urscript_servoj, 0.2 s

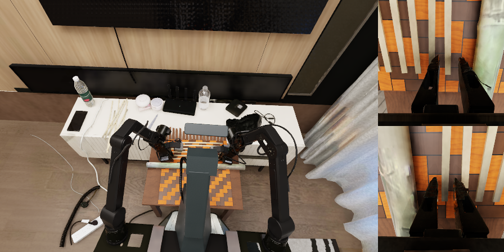R joints 25 112 -70 14 5 -67, 343 -127 25, -1 38 -93, 100 1 0, 16. L joints -23 108 -64 10 -10 66, 332 142 28, 2 -38 -93, -100 -6 0, 24. Camera -147 26 1049, 56 3 -83, 6 -100 1
servoj([0.4384, 1.9511, -1.2242, 0.2457, 0.0836, -1.1744]) # right
rq_move(214) # right
servoj([-0.4024, 1.8803, -1.1090, 0.1761, -0.1683, 1.1496]) # left
rq_move(192) # left

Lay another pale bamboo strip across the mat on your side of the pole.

servoj([0.4529, 1.8993, -1.2644, 0.3352, 0.0754, -1.1626]) # right
rq_move(199) # right
servoj([-0.4120, 1.8283, -1.1367, 0.2500, -0.1583, 1.1317]) # left
rq_move(187) # left
